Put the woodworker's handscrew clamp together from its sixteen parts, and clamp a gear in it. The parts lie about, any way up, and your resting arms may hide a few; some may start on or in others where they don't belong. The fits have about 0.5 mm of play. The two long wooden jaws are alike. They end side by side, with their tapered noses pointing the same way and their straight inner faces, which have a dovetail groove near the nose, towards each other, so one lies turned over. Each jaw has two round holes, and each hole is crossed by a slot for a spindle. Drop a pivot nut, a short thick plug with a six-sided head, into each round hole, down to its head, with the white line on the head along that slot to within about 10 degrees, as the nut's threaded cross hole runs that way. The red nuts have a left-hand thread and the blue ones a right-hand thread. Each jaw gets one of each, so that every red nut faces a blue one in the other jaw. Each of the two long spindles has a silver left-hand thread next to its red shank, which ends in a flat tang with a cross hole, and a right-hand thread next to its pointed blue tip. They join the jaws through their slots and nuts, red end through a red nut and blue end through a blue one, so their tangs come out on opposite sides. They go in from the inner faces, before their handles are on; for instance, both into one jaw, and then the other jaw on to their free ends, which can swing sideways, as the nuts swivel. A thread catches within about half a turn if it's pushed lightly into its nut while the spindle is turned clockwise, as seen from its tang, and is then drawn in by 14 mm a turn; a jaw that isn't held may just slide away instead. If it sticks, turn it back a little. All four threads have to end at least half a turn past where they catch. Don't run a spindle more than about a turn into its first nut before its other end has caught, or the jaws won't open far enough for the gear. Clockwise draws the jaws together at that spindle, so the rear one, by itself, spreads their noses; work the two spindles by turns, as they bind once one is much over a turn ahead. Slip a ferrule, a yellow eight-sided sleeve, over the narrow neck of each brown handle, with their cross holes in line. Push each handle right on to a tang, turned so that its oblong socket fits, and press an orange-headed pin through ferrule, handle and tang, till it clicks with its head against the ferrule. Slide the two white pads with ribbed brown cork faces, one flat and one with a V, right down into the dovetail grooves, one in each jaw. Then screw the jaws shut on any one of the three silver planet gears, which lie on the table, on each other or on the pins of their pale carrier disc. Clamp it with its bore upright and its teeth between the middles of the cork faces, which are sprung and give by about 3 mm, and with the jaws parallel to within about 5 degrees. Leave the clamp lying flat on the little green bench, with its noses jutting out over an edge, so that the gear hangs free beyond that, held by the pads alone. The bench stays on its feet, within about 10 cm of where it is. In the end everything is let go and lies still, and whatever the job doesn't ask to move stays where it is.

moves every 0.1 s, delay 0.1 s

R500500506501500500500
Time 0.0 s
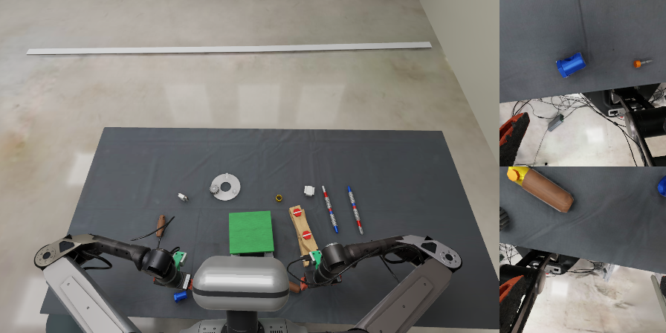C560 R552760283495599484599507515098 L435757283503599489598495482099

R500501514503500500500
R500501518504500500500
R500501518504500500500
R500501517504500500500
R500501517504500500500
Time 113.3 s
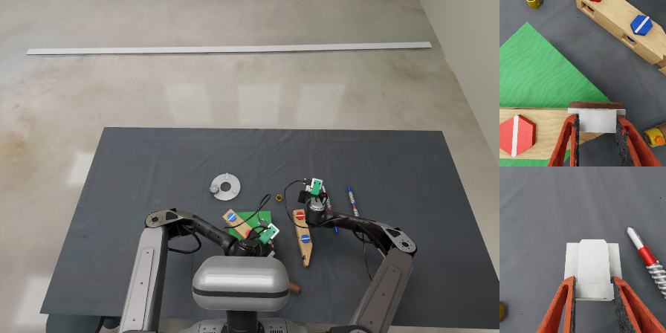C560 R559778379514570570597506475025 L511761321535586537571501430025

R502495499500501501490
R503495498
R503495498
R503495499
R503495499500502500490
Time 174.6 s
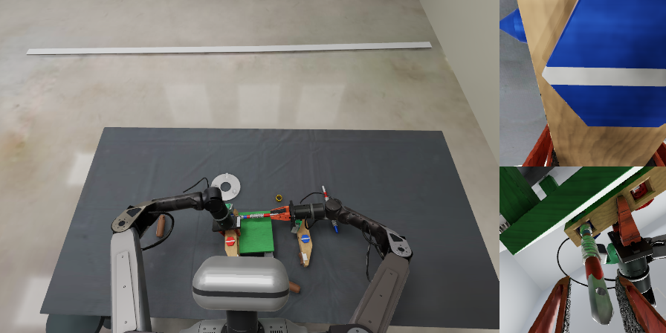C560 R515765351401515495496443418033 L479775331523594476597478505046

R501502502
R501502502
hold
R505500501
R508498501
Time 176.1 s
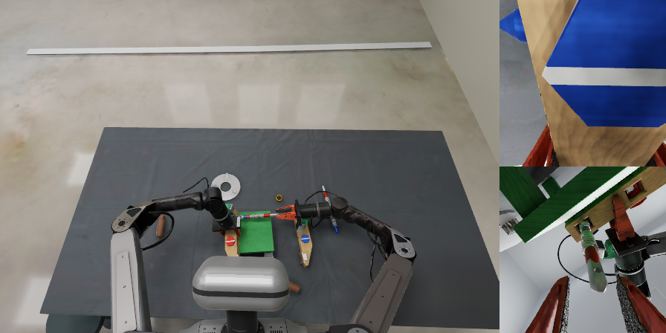C560 R521764351401515494497443418034 L479775331523594476597478505046

R508499502
R507499502
R507499502
R507499503
R507499503
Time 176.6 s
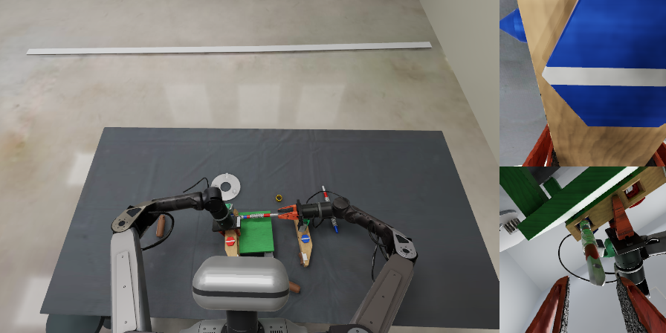C560 R523764351401515494496443418034 L479775331523594476597478505046

R507499503
R507499502
R507499502
R507499502
R506499502
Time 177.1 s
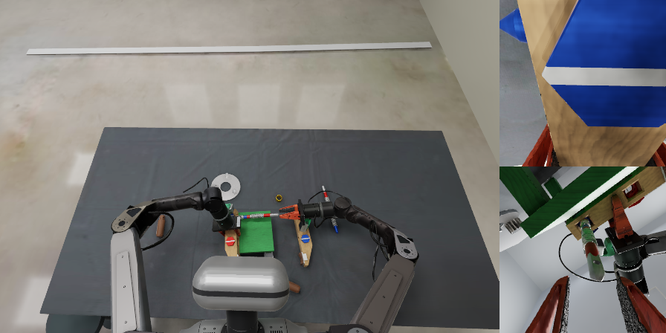C560 R524763351401515494496443418034 L479775331523594476597478505046

R506499503
R507499503
R506499502
R505499502
R504499502
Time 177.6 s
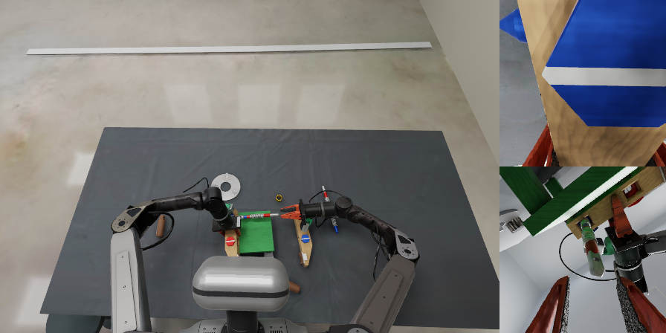C560 R525763351401515494496443418034 L479775331523594476597478505046

R503499502
R504499502
R504499501
R503500501
hold
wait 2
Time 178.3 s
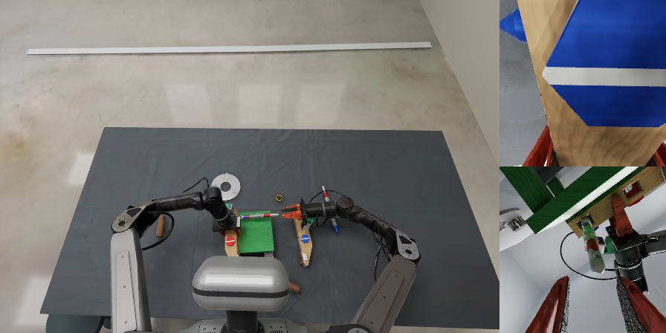C560 R526763352401515495496443418034 L479775331523594476597478505046

R506502501503500496505 L500500501499500501490
R512504502505499492505 L500500502499500503490
R515504503507498489500 L499501501499500504490
R510501502505499493500
R509501503504499494500 L500501501500500502490
R512504502505498492500 L500501502500500503490
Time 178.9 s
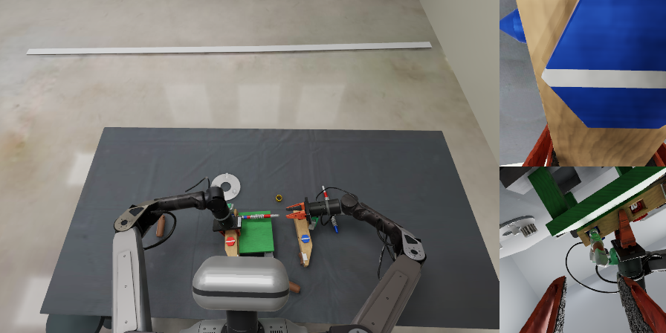C560 R531765352404528494491451413039 L479775331519595475598481504046

R514504503506498490500 L500501501500499504490
R511501502504499493500
R510501501505499494500 L501501501500500502490
R512504501505498491500 L501501501500501503490
R515504502506498490500 L501501501500501504490
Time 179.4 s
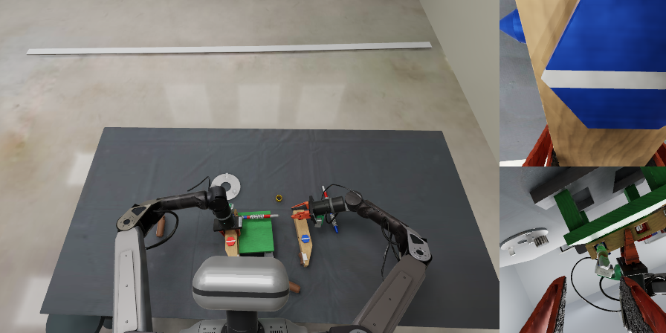C560 R537767353409542494487459410039 L478776331515596475599485505046

R511501503505499493500 L501501501500500503490
R511501502504499493500 L501501501500500503490
R512504501505498492500 L501501501500500504490
R514503501506498491500 L501501501500500504490
R510502500504498493500
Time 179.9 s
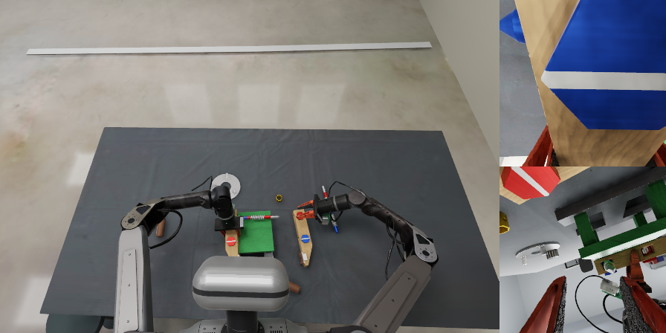C560 R543769354417555496484470406039 L478776331510596474599491505046

R511502501505498493500 L500501501500500503490
R512504501505498491500 L500501501500500503490
R514503501506498490500 L501502501500500504490
R510501501505498493500 L500502501500500503490
R511502502504498493500 L501502501501500503490
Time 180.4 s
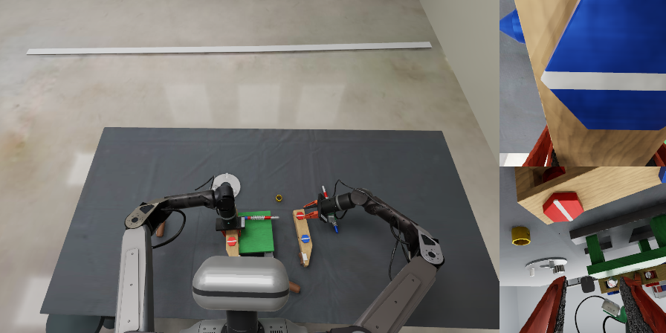C560 R549771355426567499483481403039 L478776331506596474600496505046

R513504501505498492500 L501502500501500503490
R514504502506498491500 L501502501500500504490
R511502501504499493500 L501502501
R511502501504499493500 L501502501
R512503501505498491500
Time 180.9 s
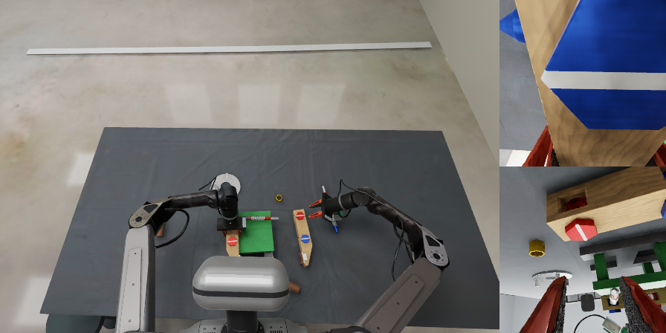C560 R555773356435576503484491402039 L478776331501597474600500505046

R514504502506498490500
R510502501504498493500
R510502501504498493500
R513504502505498492500
R514504502506498491500
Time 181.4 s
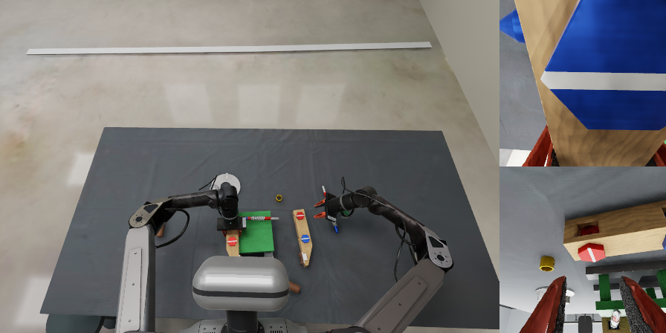C560 R561775357447584508487501401039 L478776331501597474600500505046

R511503501504499493500
R510502500504498493500
R512503501505498491500
R514504501506498490500
R510503501504499493500
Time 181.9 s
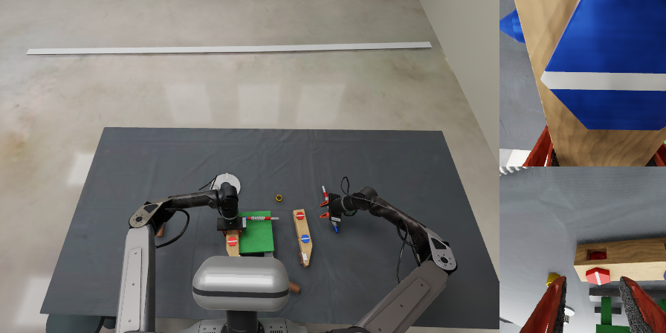C560 R568777358460591514491512401039 L478776331501597474600500505046

R510503500504499494500
R512505500505498492500
R512506499504498492500
R511505499504499493500
R510505500504499493500
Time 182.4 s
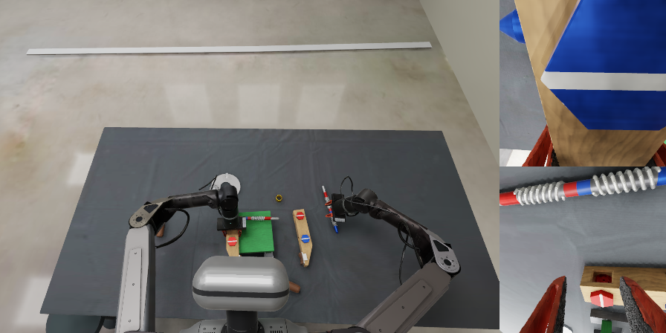C560 R573778359472593521495521402039 L478776331501597474600500505046

R509505499503498493500
R508505499502499494500
R507504499502499495500
R506504498502499496500
R506504498502499496500
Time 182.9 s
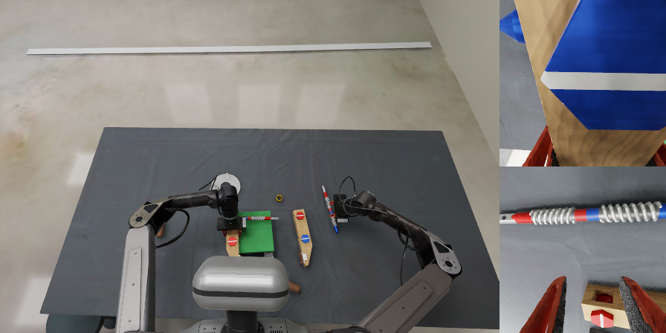C560 R578779360481595526500527404039 L478776331501597474600500505046

R505504498502499496500
R504503499502500497500
R503503498501500497500
R504504498501499497500
R503503499501499497500
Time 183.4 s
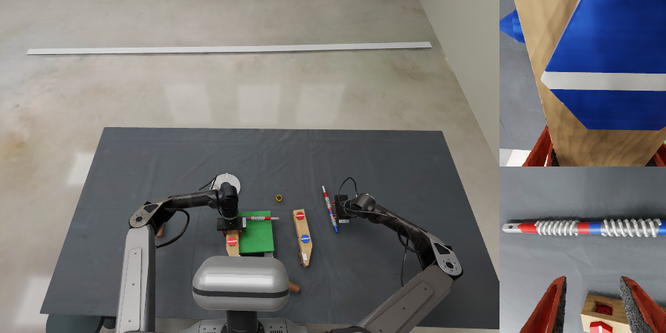C560 R580780360486595530502530405039 L478776331501597474600500505046

R503503499
R503503499501499498500
R503503499
R502503498501500498500
R502502498
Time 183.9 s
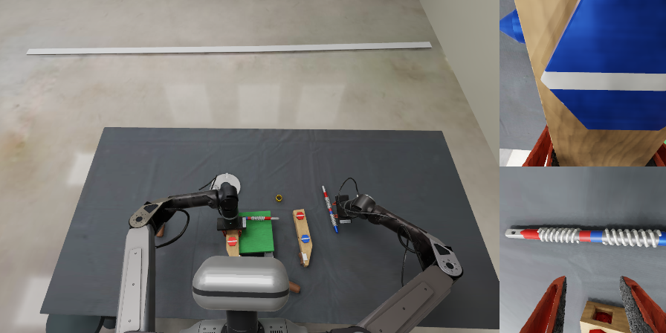C560 R582781361489594531504532405039 L478776331501597474600500505046

R502503498501499498500
R503503499
R502503498500500498500
R502502498501500498500
R501502499501499498500
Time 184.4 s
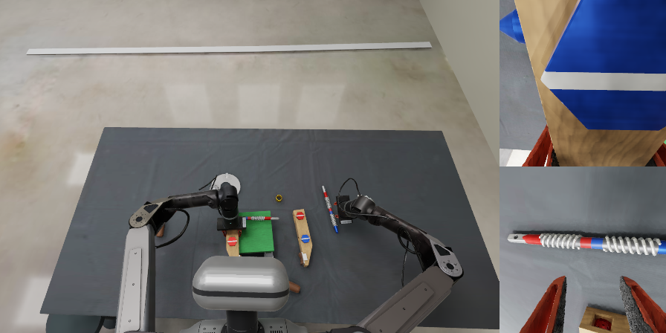C560 R583781361492594533506533406039 L478776331501597474600500505046

R502503498
R502503499501500498500
R502502499
R500502498501478491500
R500502498502456483500
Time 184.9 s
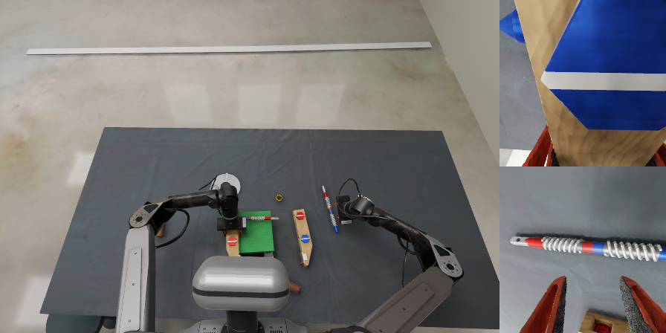C560 R584781361494594534515535407039 L478776331501597474600500505046

R499501499503450482500
R498501500503450483500
R498501501503451483500
R498501501503451482500
R496501500503450482500
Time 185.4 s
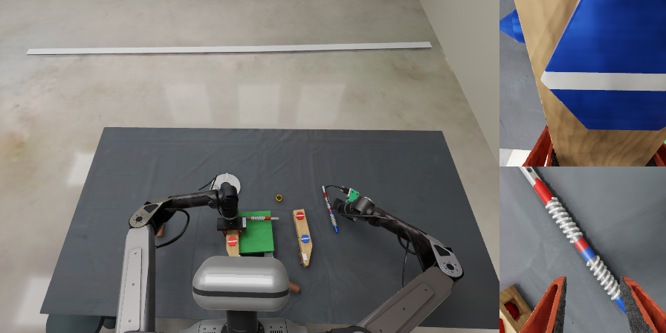C560 R585782359495594534591518463039 L478776331501597474600500505046

R495500501503450483500
R496500501502472490500
R495500501500494498500
R496501501
R496500501
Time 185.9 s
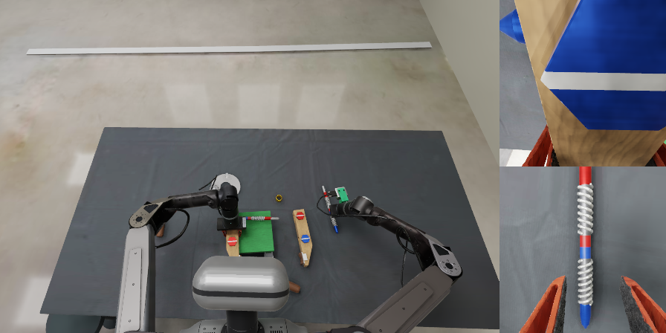C560 R585782360495594534599500515039 L478776331501597474600500505046

R496500501
R497500501
R497500501
R498500500
hold
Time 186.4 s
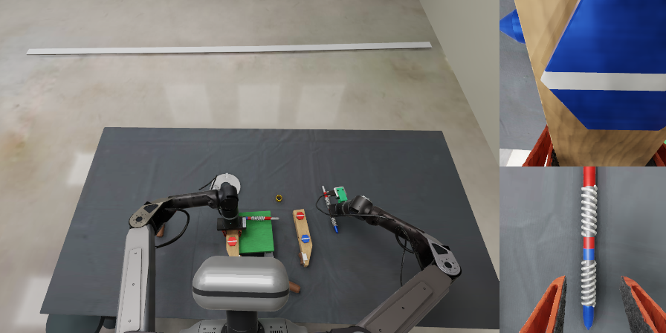C560 R584782360494594534599500515039 L478776331501597474600500505046

hold
hold
R499506503500500500490
R498511505500501500490
R497513506500501500495
R496515504
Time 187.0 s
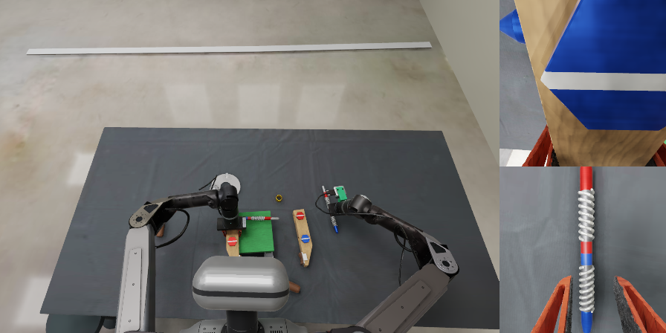C560 R584783362495594534599500514030 L478776331501597474600500505046

R496516504
R497517504
R498512502
R498512502
R499514504
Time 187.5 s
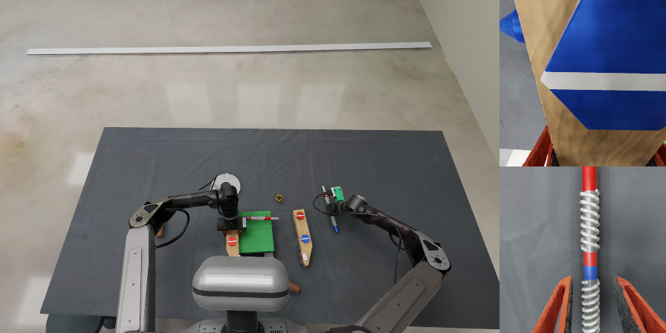C560 R583789364495594534599500514029 L478776331501597474600500505046

R499516505
R497512502
R497512502
R498514504
R499515504
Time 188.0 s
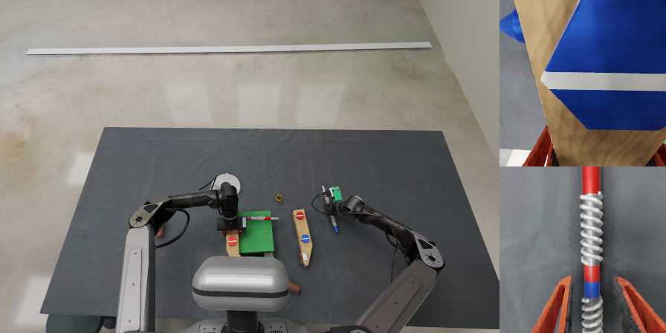C560 R583795366495594534599500514029 L478776331501597474600500505046

R498513502
R497511502
R498507501
R499504500
R500502500501500500471
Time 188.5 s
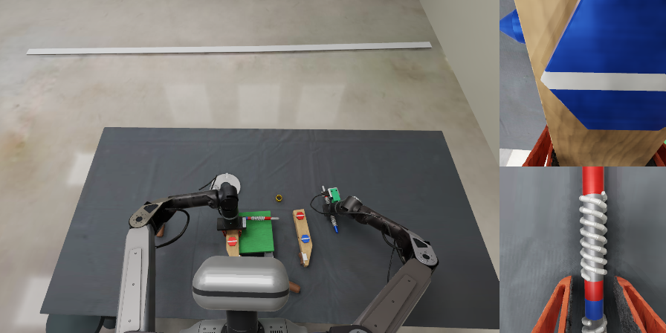C560 R583799367495594533599500514029 L478776331501597474600500505046

R500502500501500500471
R500502499500500501485
R500502499500500501489
R500502499500500500489
R500502499500500500489
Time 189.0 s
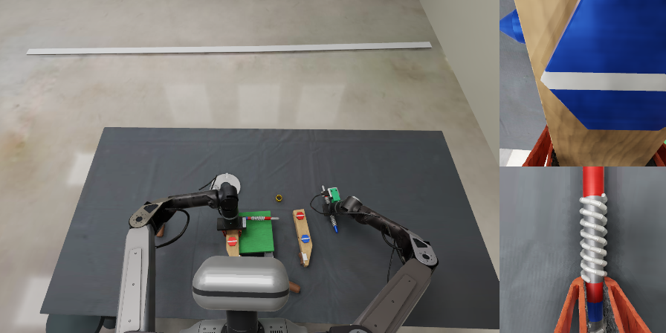C560 R583799367495594534599500514012 L478776331501597474600500505046

R501496498
R502490498
R503484498
R506481500
R506483504
R508483504
